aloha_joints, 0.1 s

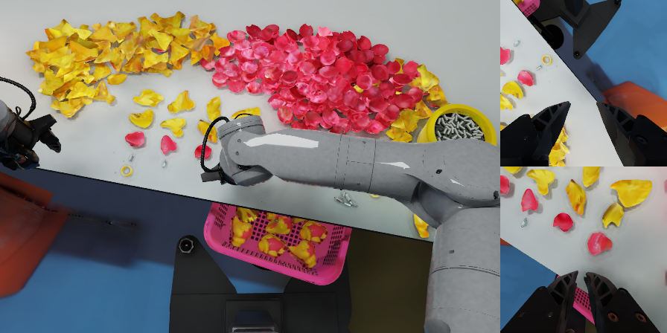R joints -17 -69 -6 -98 145 26 -67, 365 53 64, 13 16 -98, 32 -94 -11, 16. L joints -1 -13 12 -84 10 -42 -74, 389 457 132, 0 0 -100, -64 76 1, 43. Camera 129 1 853, 32 1 -95, 1 -100 -1
[-0.016, -0.229, 0.207, -1.466, 0.177, -0.736, -1.294, 0.55, -0.297, -1.201, -0.109, -1.707, 2.539, 0.454, -1.169, 0.20]

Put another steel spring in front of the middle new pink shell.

[-0.016, -0.229, 0.207, -1.466, 0.177, -0.736, -1.294, 0.55, -0.296, -1.013, -0.099, -1.805, 2.461, 0.732, -1.102, 0.21]
